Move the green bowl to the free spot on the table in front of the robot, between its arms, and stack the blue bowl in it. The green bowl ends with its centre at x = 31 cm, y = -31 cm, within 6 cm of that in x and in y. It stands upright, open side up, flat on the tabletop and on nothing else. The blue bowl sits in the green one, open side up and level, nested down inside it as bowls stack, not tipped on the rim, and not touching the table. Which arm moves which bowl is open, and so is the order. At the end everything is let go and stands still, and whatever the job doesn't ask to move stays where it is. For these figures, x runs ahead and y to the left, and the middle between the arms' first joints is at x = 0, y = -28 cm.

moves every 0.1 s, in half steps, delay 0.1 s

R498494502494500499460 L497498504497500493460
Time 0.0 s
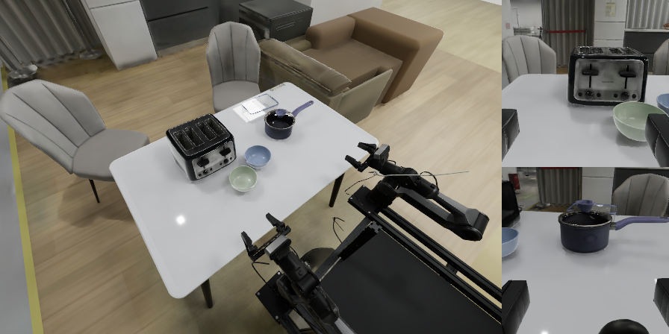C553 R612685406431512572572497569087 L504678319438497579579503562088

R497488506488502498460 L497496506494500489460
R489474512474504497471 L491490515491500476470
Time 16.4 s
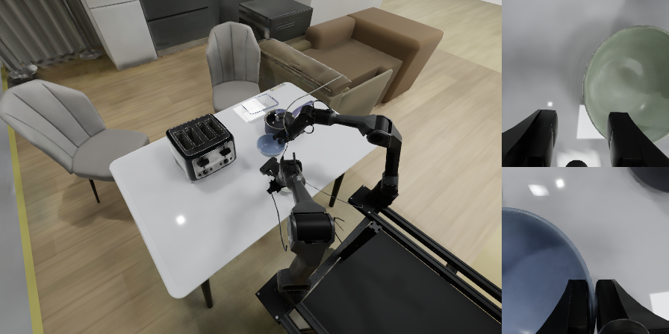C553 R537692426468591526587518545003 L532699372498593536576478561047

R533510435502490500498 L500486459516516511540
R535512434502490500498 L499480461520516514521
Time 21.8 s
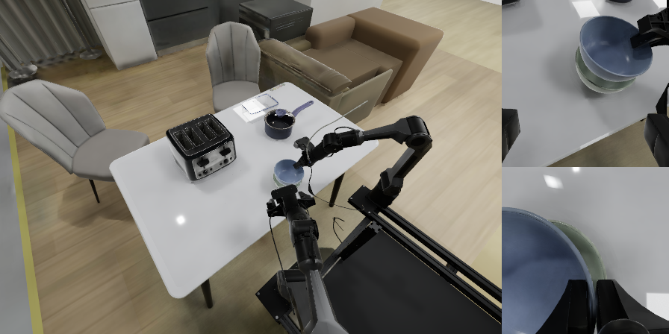C553 R553702399462590521579519558003 L532677344497561579597482518087

R501536504
R501532504
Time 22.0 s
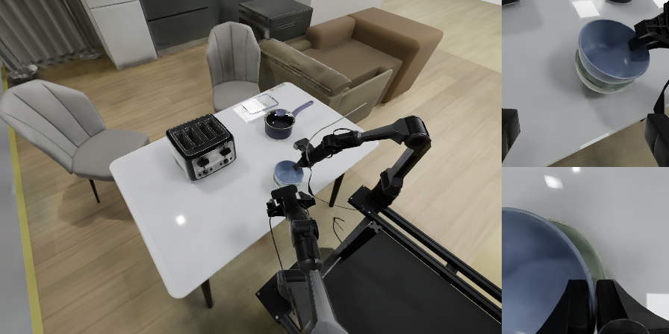C553 R553704399462590521579519558003 L532677344497561579597482518087

R501532504
R503532505
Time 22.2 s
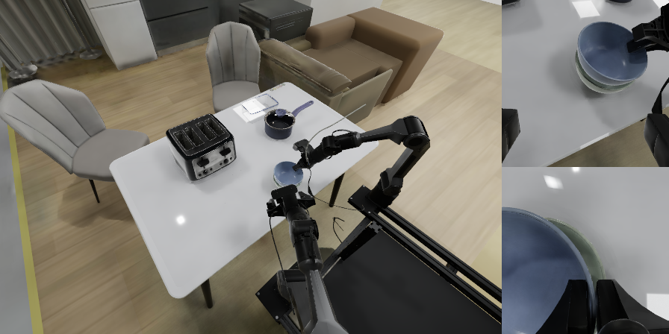C553 R553705399462590522579519558003 L532677344497561579597482518087

R503532505
R503526505
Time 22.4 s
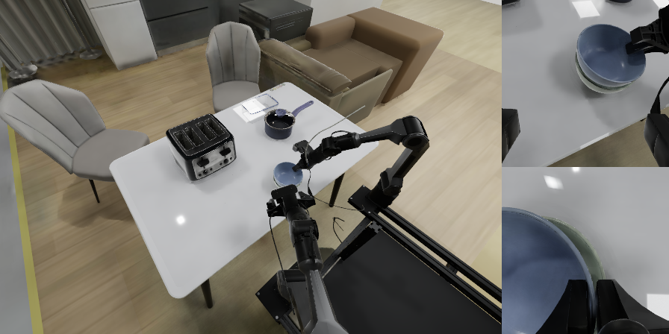C553 R553707399462590522579519558003 L532677344497561579597482518087

R503520505
R504516503
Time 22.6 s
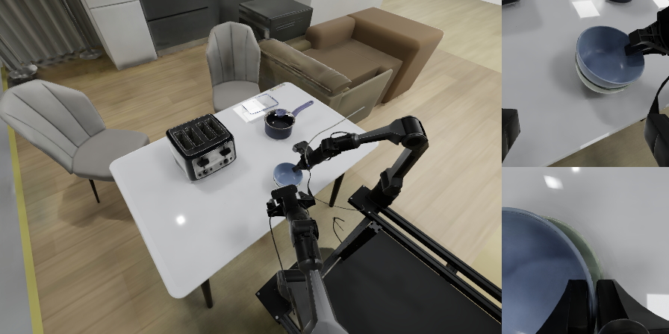C553 R553707399462590522579519558003 L532677344497561579597482518087

R504516503
R504514503
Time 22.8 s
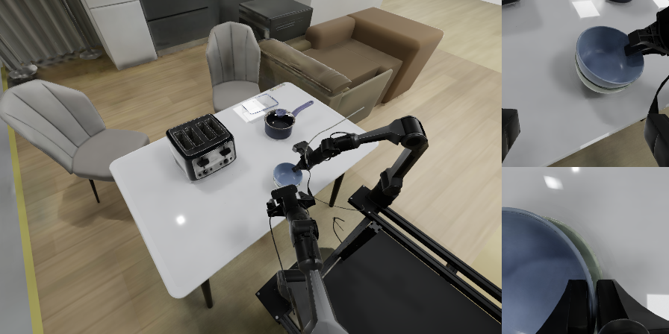C553 R553708399462590522579519558003 L532677344497561579597482518087

R504514503
R504514501
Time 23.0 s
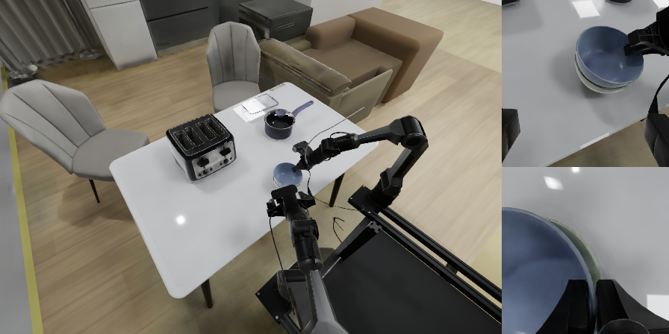C553 R553708399462590522579520558003 L532677344497561579597482518087

R504514501
R506512501
R506512501
R506514501
R506514501
R506512501
R506512501
R506512501
R506516501
R508520502
R508522502
R510522500
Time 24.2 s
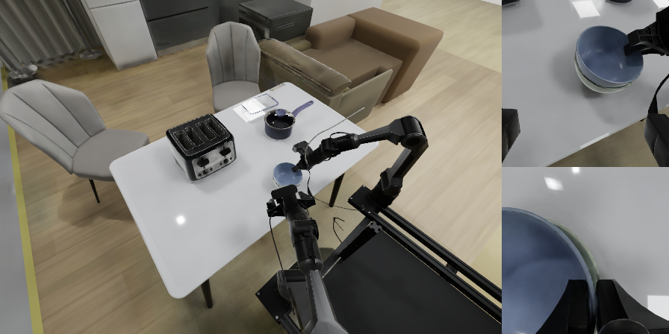C553 R553709400462590522579520558003 L532677344497561579597482518087

R510520500499500496531
R506516499498500498531
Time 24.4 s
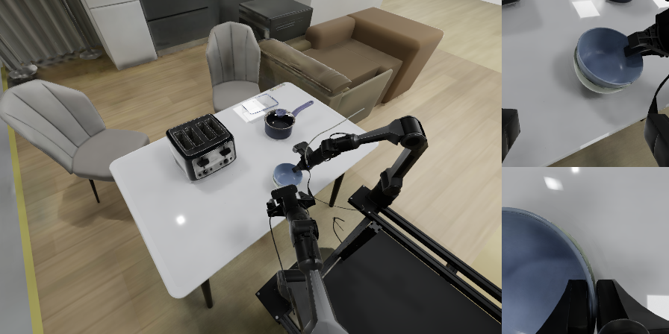C553 R553710400462590522579519558012 L532677344497561579597482518087

R504510501500500498521
R504510501
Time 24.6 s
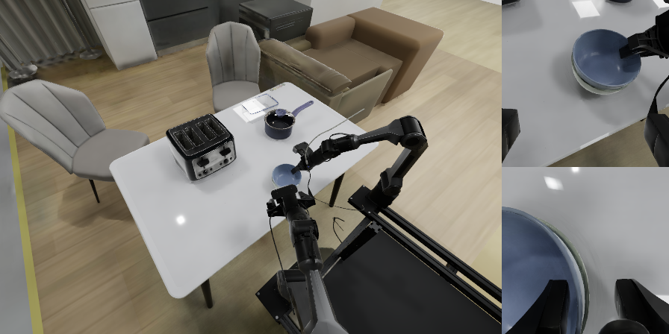C553 R553710400462590522579520558032 L532677344497561579597482518087

R504508501
R504508499
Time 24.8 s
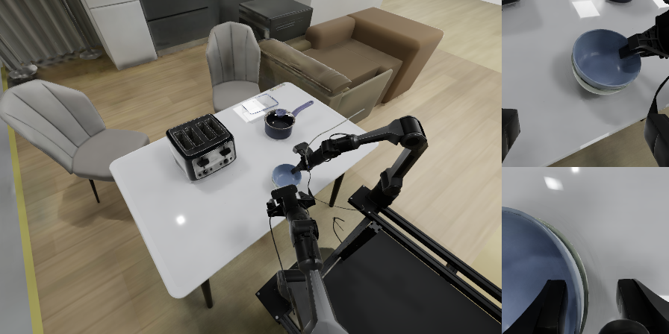C553 R553710400462590522579519558032 L532677344497561579597482518087

R504508499
R511494496
R516480493
R527454487
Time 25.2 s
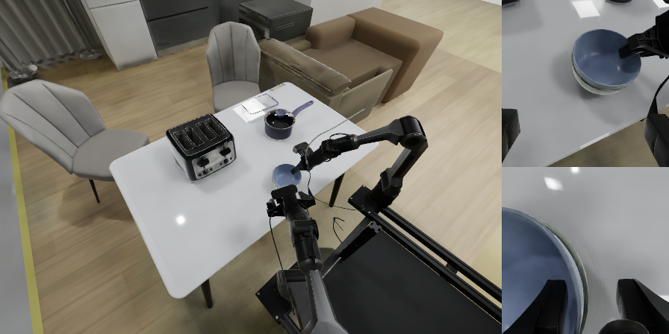C553 R554709400462590522579520558032 L532677344497561579597482518087

R536436481
R543436478502496500500
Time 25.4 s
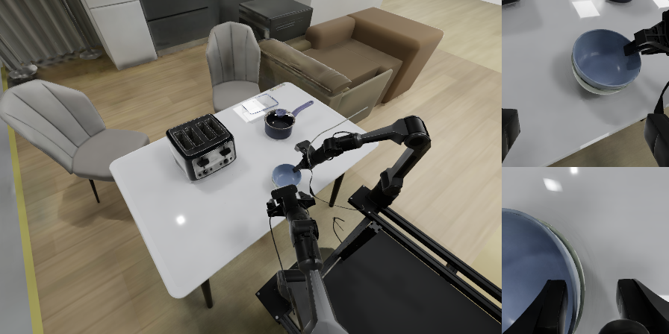C553 R557703399462589523580519557032 L532677344497561579597482518087

R543442478505490505500
R551452479512482513540
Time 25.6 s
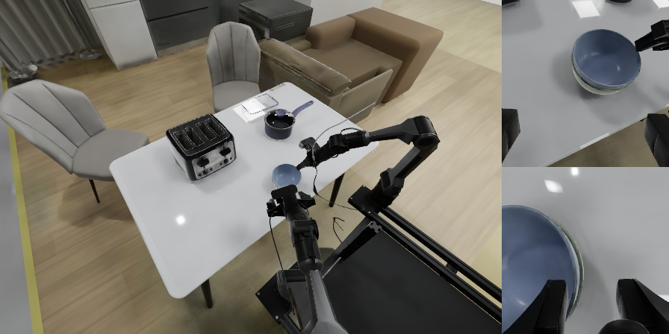C553 R559698398459588523578521558032 L532677344497561579597482518087

R561462479515476515540
R563464480520470520540
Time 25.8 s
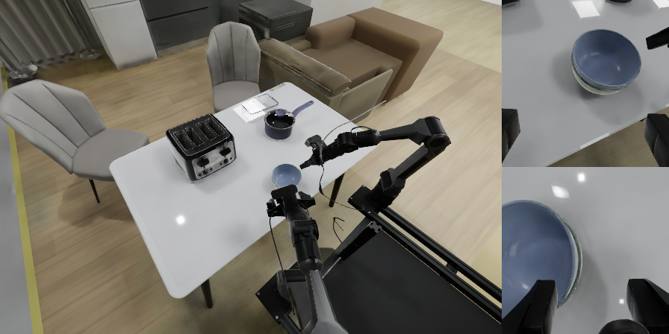C553 R565694396454586524575522563067 L532677344497561579597482518087

R559460481524468525520
R556458483526466525508
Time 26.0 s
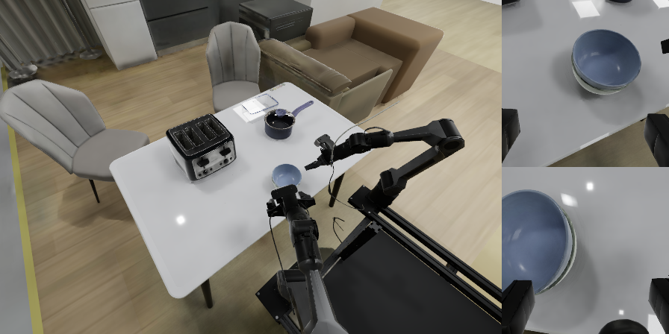C553 R571691395446581525568524570086 L532677344497561579597482518087

R554458482526466525500
R550462483524468525500
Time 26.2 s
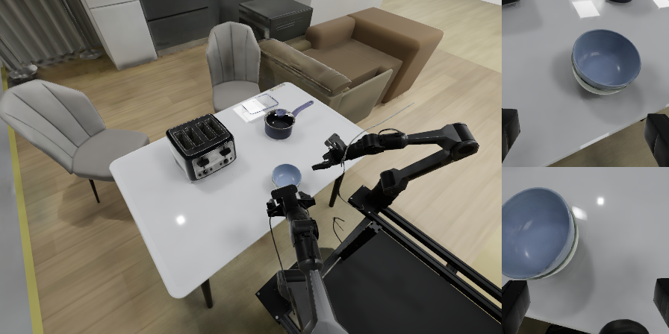C553 R576686393438574525559523578087 L532677344497561579597482518087

R544466484522470525500
R529474487515478519500
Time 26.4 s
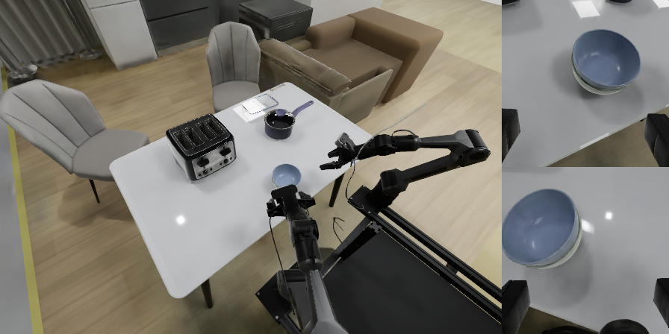C553 R582683392431568524551522583087 L532677344497561579597482518087

R516482489511482514500
R501490494505490507500
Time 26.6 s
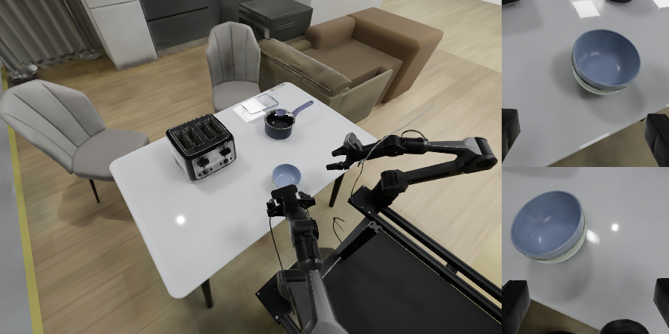C553 R585681391427564523545521587087 L532677344497561579597482518087

R492498498501494504500
R488502500
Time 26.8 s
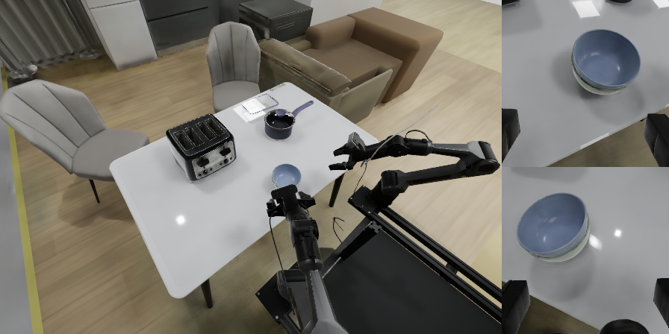C553 R585681390425563522543520588087 L532677344497561579597482518087

R487504502
R487504502
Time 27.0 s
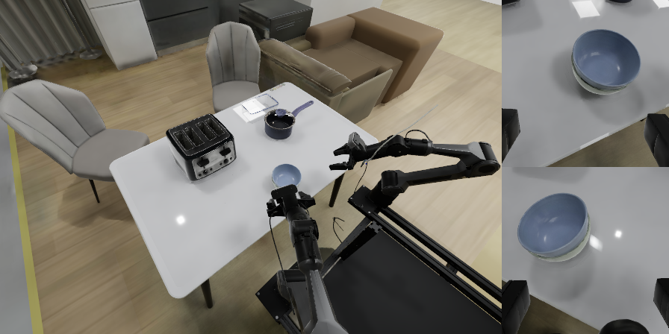C553 R586681390425563522542520589087 L532677344497561579597482518087

R487504502
R486504499
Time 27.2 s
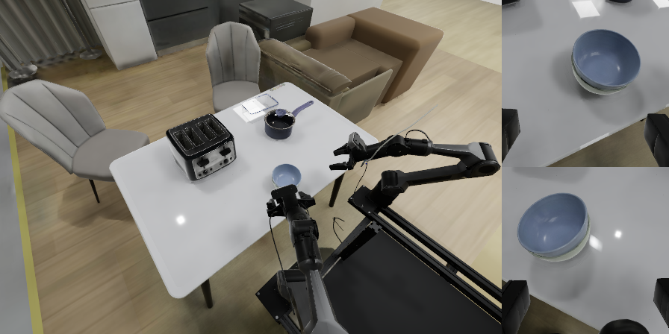C553 R586681390425563522542519589087 L532677344497561579597482518087

R486502499
R486502499
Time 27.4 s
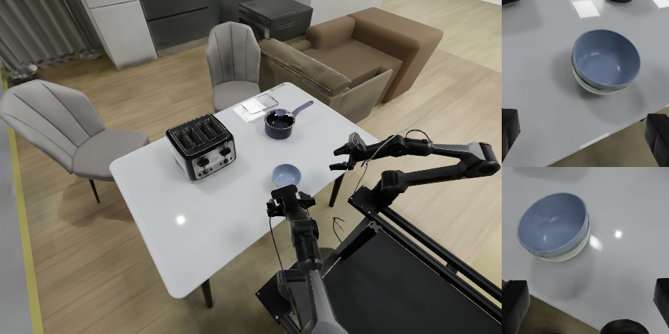C553 R586681390425563522542520589087 L532677344497561579597482518087

R485502501
R485502501
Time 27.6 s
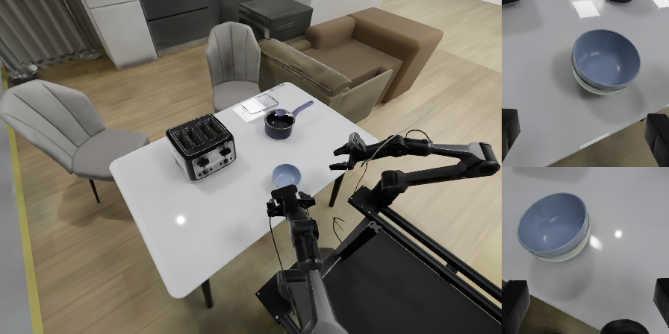C553 R586681390425563522542520589087 L532677344497561579597482518087

R486502499
R486502499
R486502499
R486502499
R486502499
R486502499
R486502499
R486502499
R485502501
R490500500
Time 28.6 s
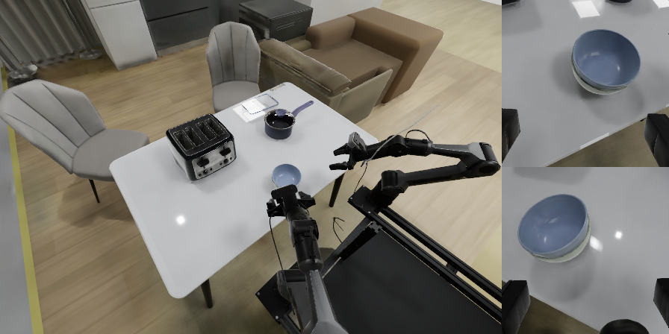C553 R585680390425562522542520589087 L532677344497561579597482518087

R490502500
R490502500
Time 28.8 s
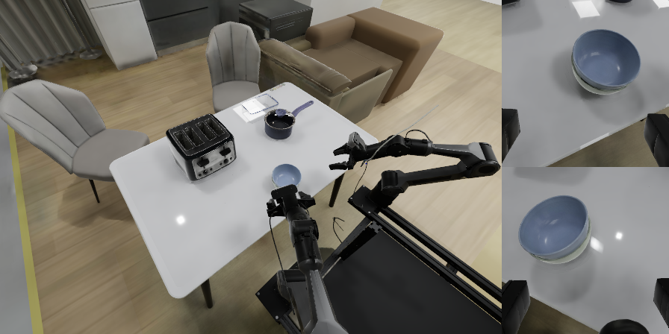C553 R585680390424562522542520589087 L532677344497561579597482518087

R490502500
R492502500
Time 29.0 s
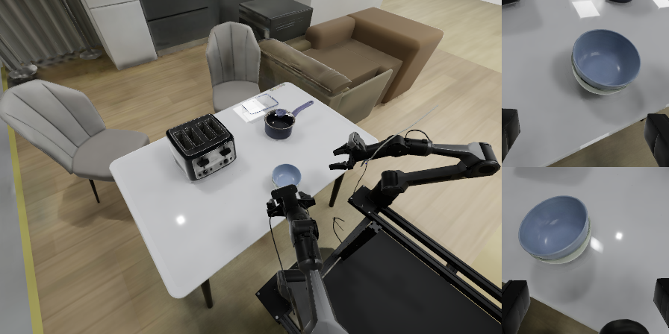C553 R585680390424562522542520589087 L532677344497561579597482518087

done
